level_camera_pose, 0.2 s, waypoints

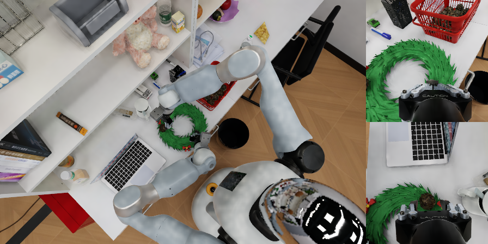R -109 1138 294, -18 97 -18, -73 -1 68, 55. L 74 1189 279, -7 79 61, 98 15 -9, 0. Camera 1227, 0 96 27, 100 0 0
R473784323482597482427499568055 L519797320493579561598515491000

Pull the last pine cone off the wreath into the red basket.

R473790323482597482427499568056 L518799319493579561598516492000
